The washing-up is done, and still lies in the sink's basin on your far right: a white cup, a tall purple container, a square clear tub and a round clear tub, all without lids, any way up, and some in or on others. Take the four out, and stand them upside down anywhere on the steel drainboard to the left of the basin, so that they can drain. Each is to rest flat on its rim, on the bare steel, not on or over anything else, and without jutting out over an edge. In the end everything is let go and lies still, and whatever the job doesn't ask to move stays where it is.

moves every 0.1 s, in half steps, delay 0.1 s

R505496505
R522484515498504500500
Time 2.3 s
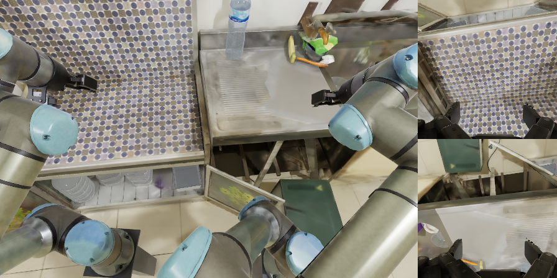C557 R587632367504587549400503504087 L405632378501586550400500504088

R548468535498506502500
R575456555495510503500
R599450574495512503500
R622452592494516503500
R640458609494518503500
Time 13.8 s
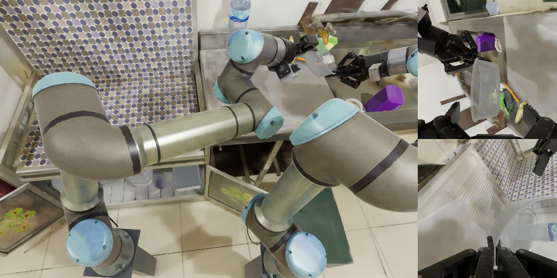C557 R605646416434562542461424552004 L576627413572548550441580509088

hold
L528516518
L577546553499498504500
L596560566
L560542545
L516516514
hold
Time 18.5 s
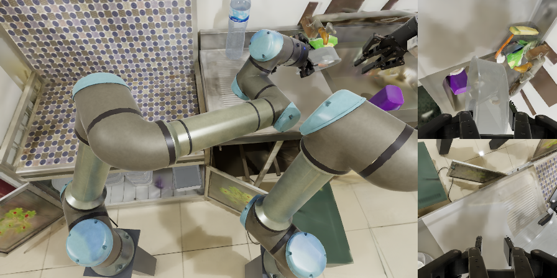C557 R623632408459590514414457528034 L589635422571550550485442580046

R502500500499484482500 L498498502554536536490
R498496500501492492500 L498498502522514515490
hold
hold
hold
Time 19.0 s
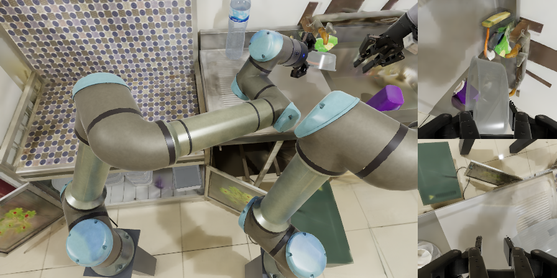C557 R623632408468594509408467520034 L589635422571550550515420559046

hold
R517514510500498498500
R561554539499494492500
R624614578498488486500
R674672609499480478500
R699718621498476473500
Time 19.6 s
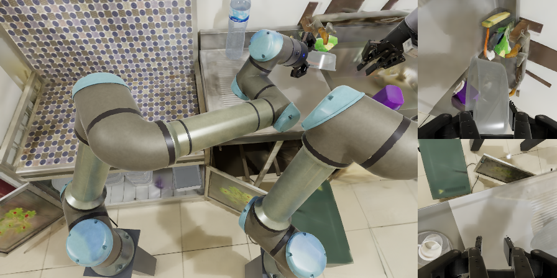C557 R642649420476597507404475513034 L589635422571550550515420559046

R631652577499484482500
R627666570496484483500
R636690570497482479500
R615668559496486483500
R591648541496488485500
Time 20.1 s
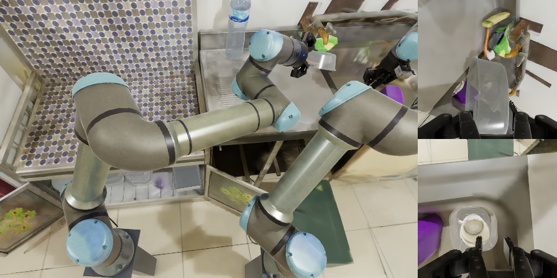C557 R672688437490599503401490500034 L589635422571550550515420559046

R578634535498488488500
R576636531498488488500
R533560513499496494500
R510516503
hold
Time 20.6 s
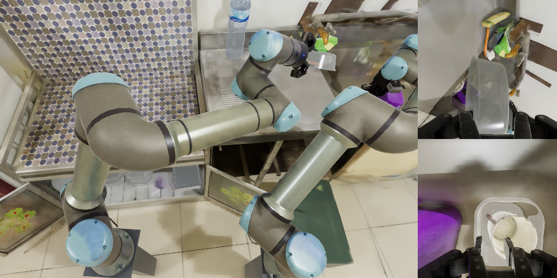C557 R686712443498600501400498494034 L589635422571550550515420559046

hold
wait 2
L502524527506500503490
L503586593517498510490
L492668673531496521490
L471726718540496530490
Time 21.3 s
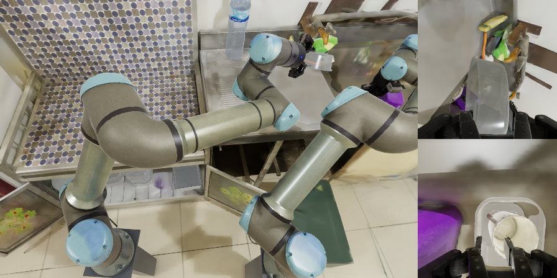C557 R686712443498600501400498494034 L589648437568549555519416551046

L472658643527498520490
L463642620522496519490
L468604582514496514490
L472588569512498512490
L492524517
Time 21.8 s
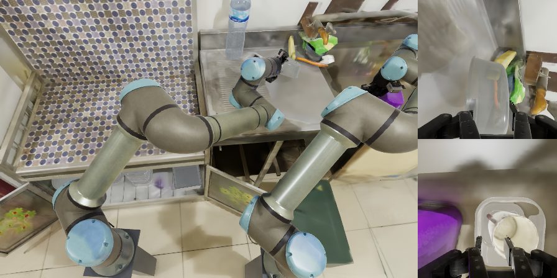C557 R686712443498600501400498494034 L583679464559547565530412536046

hold
L498504502
L497504504
L498504502
L500504502
hold
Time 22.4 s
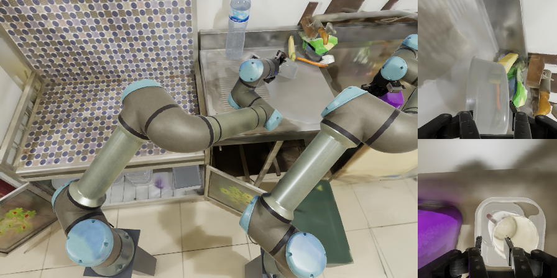C557 R686712443498600501400498494034 L582680465559547565531412535046

hold
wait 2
L500510500
L500524500
L497534495500500500540
L493534493500500500540
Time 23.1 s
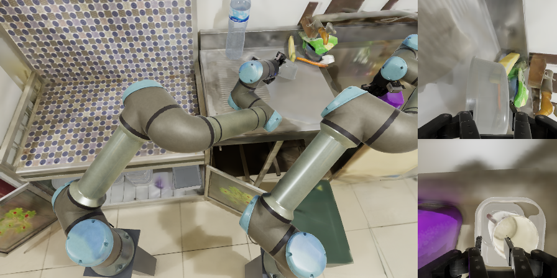C557 R686712443498600501400498494034 L582683465559547566531412535046

L491532491500500500540
L491532491498500502534
L495524491498500502523
L490510486500500500511
L485500480
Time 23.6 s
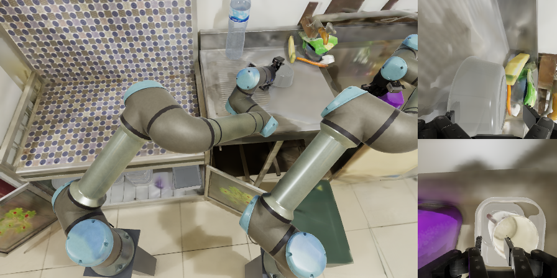C557 R686712443498600501400498494034 L580689463559547565531412536088

L479496475
L483492477
L473454466
L462416454
L462382454
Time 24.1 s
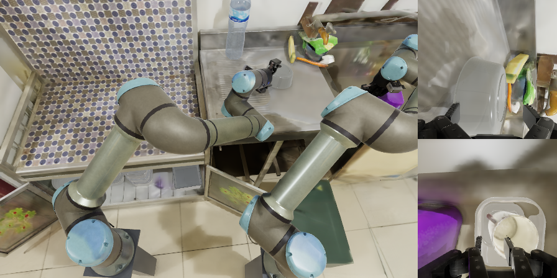C557 R686712443498600501400498494034 L575685457559547565531412535088

L471378464
L477414475487500490500
L479452477475502480500
L480482481465502475500
L480480481467502475500
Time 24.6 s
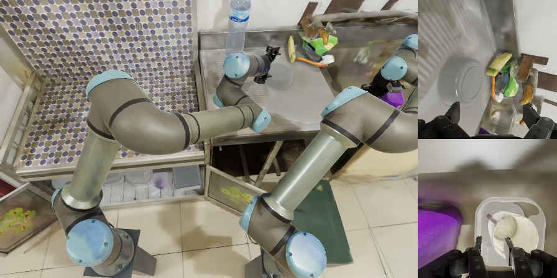C557 R686712443498600501400498494034 L569666450563548560524413544088

L480482481467502473500
L478482481467502473500
L478480481467502473500
L480480483467502473500
L480480483467504473500
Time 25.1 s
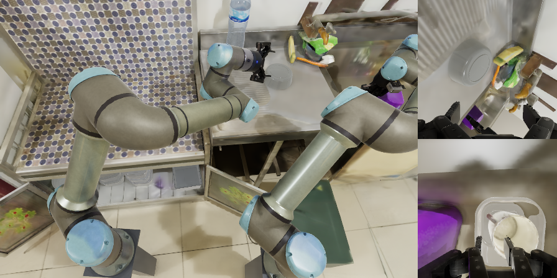C557 R686712443498600501400498494034 L564662446575548546508425565088

L480480483467504473500
L478480481467504475500
L478480481465502473500
L478480481465502473500
L480480481465502473500
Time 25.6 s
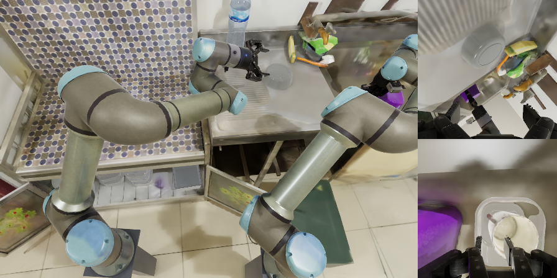C557 R686712443498600501400498494034 L559657441586540531495446584088

L480486483467502475500
L480486483467502475500
L480486483467502475500
L480484481465504473500
L488492488478502483500
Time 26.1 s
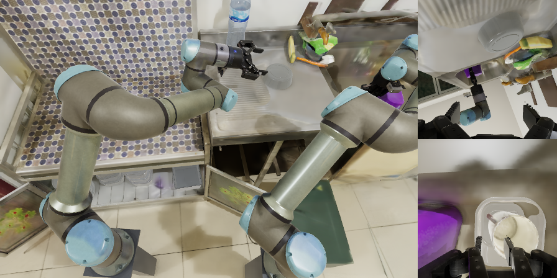C557 R686712443498600501400498494034 L555653438593529521488469594088

L495498495491502493500
hold
hold
hold
hold
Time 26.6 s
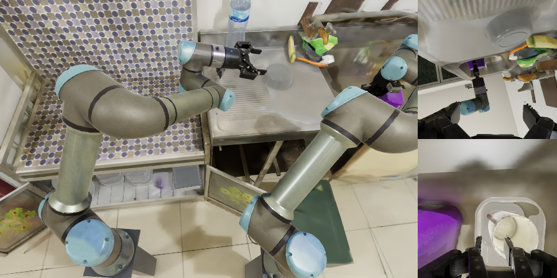C557 R686712443498600501400498494034 L554653437595525518488476596088

R496510499500500498500
R494522499503500496500
R494518499
R498516500
R500520500
R500530500
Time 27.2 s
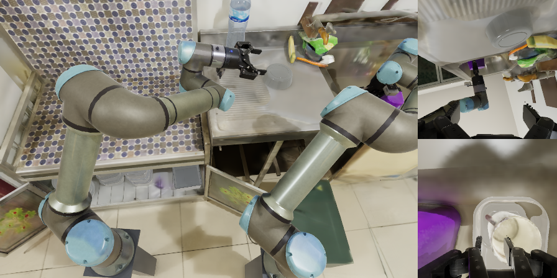C557 R686717443500600502400500494034 L554653437595525518488476596088

R500534500
R500534500
R500532500
R500520500
R498510500
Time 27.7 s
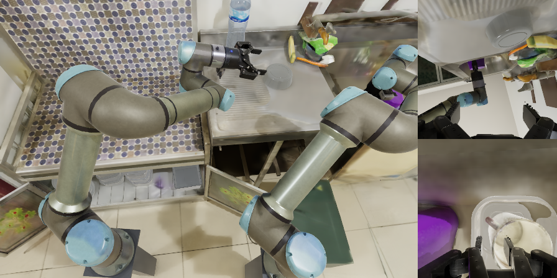C557 R686723444500600502400500494034 L554653437595525518488476596088

R498502500500500500466
R498502500500500500466
R500500500500500500468
R500498498500500500483
R500500498
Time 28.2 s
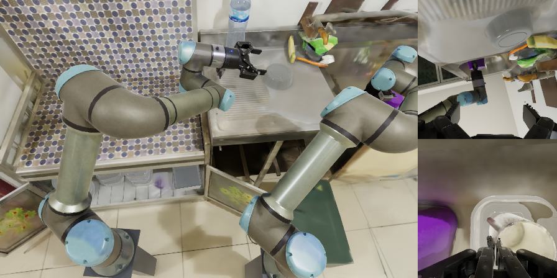C557 R685724444500600502400500494004 L554653437595525518488476596088

hold
R500460500
R500422500
R500380498
R499370496
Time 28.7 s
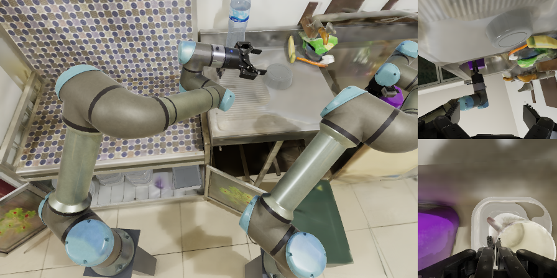C557 R685716443499600502400500494004 L554653437595525518488476596088

R493364491
R490364486
R485366480
R485366476
R484368473
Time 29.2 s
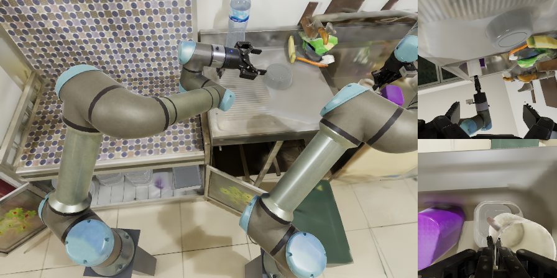C557 R682686440500600502400500494004 L554653437595525518488476596088

R483366475
R490414484
R497462494
hold
hold
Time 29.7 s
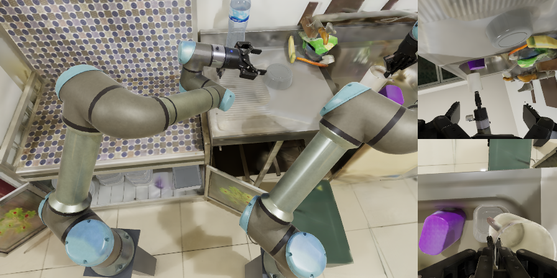C557 R680667437500600502400500494004 L554653437595525518488476596088

R502494500
R502494500
R502496500
hold
hold
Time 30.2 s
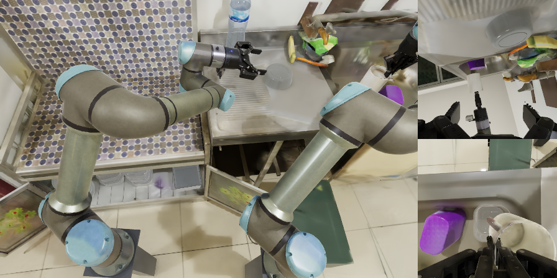C557 R680666437500600502400500494004 L554653437595525518488476596088

R479500505501496504496
R419498519504486515496
R335494537510472532496
R257484547516460545496
R212472540521454553496
R189458527522454558496
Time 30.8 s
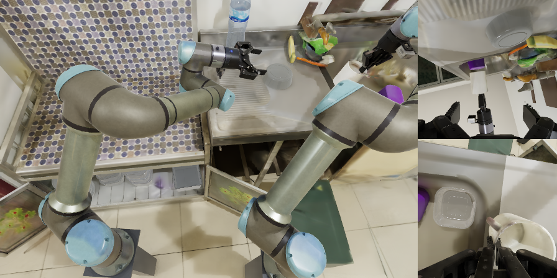C557 R641664444473596508407477471004 L554653437595525518488476596088

R200448510522460558496
R234446497519466551496
R292450489516476541496
R368466491511484526496
R440484496504494513496
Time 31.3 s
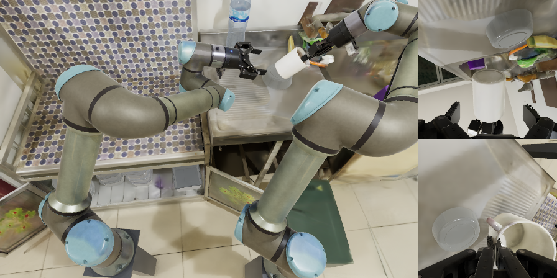C557 R589654444440579510430453446004 L554653437595525518488476596088

R484498500
hold
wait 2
L529506510
L597520526500500502500
L657536534
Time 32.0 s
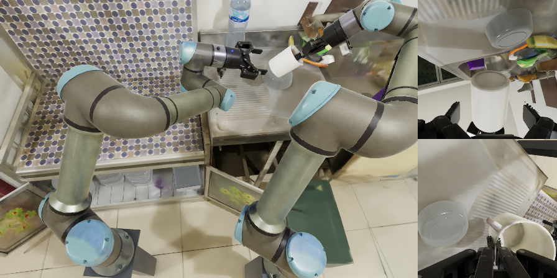C557 R584653444437577510432452444004 L560654439595526518488476596088

L648536525502500502500
L577522511
L522506501
hold
hold
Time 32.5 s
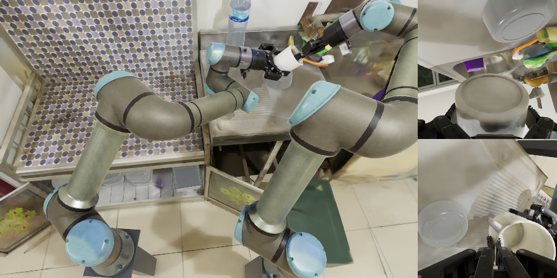C557 R584653444437577510432452444004 L578658442595526518488475596088

hold
L500500500500500500460
L500500500500500500460
L500500500500500500460
L500498500500500500460
L500498500500500500460
